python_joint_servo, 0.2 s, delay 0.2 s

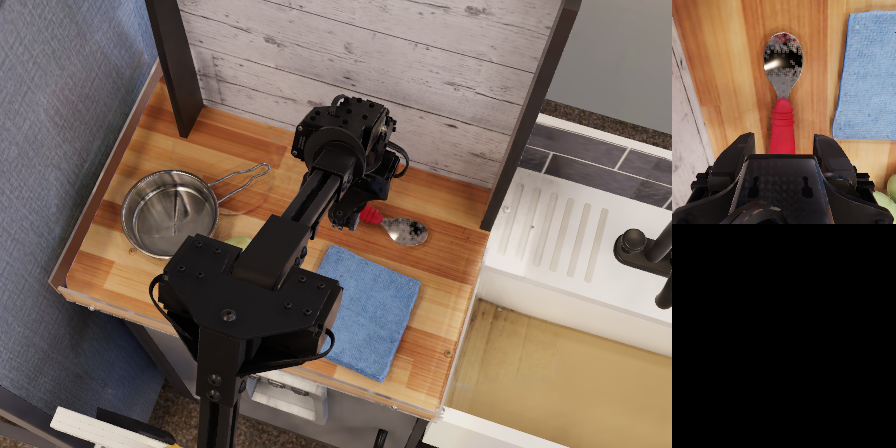R joints -1 29 7 2 54 92, 368 6 38, 0 1 -100, -100 8 0, 44. Camera 10 -98 873, 36 12 -92, 33 -94 0
arm.servo_j([-0.017, 0.514, 0.127, 0.041, 0.937, 1.610])
arm.gripper.move(0.044)

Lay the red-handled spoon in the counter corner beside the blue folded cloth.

arm.servo_j([-0.006, 0.563, 0.124, 0.041, 0.892, 1.627])
